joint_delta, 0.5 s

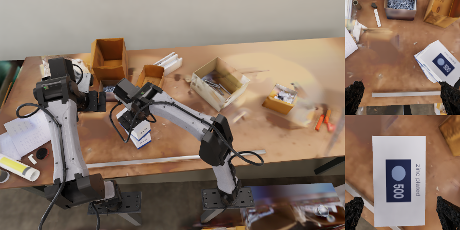R joints 53 114 112 -66 4 8, 284 135 179, 27 25 -93, 70 -72 0, 94. L joints 13 78 98 -84 7 10, 276 278 295, 45 -1 -89, 2 -100 2, 94. Camera -163 11 912, 53 -3 -85, -4 -100 1

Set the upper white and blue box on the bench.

R496514464572493491500
